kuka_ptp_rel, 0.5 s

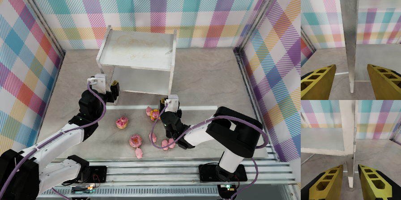R joints 56 100 28 55 53 13, 317 -82 114, 98 2 -18, 2 -100 2, 33. L joints -25 64 27 26 -18 -3, 356 198 212, 97 -11 -20, -12 -99 0, 67. Camera -107 1 854, 50 1 -87, -1 -100 -1

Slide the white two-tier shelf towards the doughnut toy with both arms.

R: PTP_REL {A1 0.02, A2 -0.26, A3 0.04, A4 -0.60, A5 -0.13, A6 0.20}
R: GRIP(10.8)
L: PTP_REL {A1 -0.22, A2 0.18, A3 -0.16, A4 0.50, A5 -0.48, A6 0.21}
L: GRIP(44.9)
